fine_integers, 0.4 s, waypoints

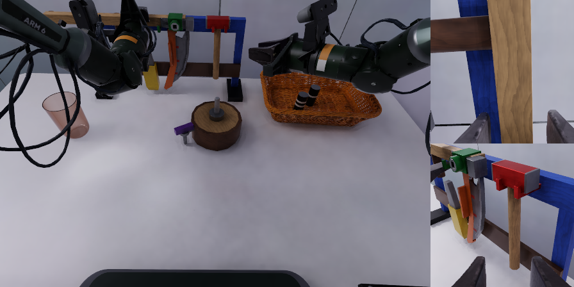R 463 -122 192, 64 74 -23, 75 -66 -3, 29. L 547 141 211, 100 0 0, 0 0 100, 39. Camera -19 -18 439, 65 -3 -76, 0 -100 3
46320,-12176,19197,-19309,-8565,-15177,2920,54748,14123,21143,12100,12106,12126,3854

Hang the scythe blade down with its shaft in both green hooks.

46325,-12238,19229,-19388,-8512,-15294,3014,49920,14296,21546,12144,12133,12059,3966
